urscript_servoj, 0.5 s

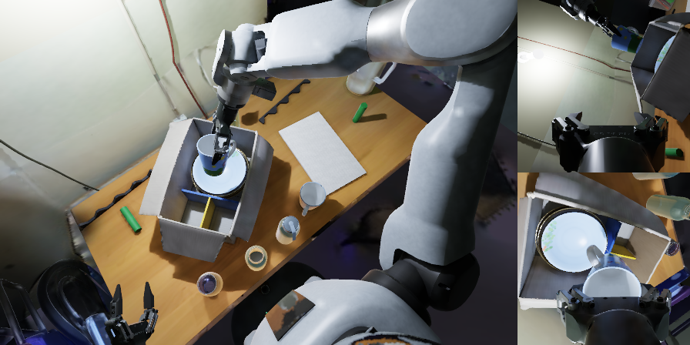R joints -108 -67 52 91 -69 29 47, 492 -108 303, -2 47 -88, -82 50 28, 89. L joints -35 51 118 -135 36 -21 -19, 329 230 299, 87 -50 2, -13 -27 -95, 89. Camera 147 11 963, 30 -25 -92, -63 -77 0
servoj([-1.8768, -1.1761, 0.9109, 1.5894, -1.2048, 0.5131, 0.8147]) # right
rq_move(33) # right
servoj([-0.6126, 0.8871, 2.0592, -2.3645, 0.6270, -0.3725, -0.3403]) # left
rq_move(32) # left

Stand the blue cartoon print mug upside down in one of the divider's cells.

servoj([-1.9429, -1.0360, 0.8678, 1.5737, -1.0774, 0.4965, 0.9708]) # right
rq_move(137) # right
servoj([-0.5658, 0.7515, 1.8426, -2.3403, 0.6819, -0.4561, -0.2574]) # left
rq_move(31) # left
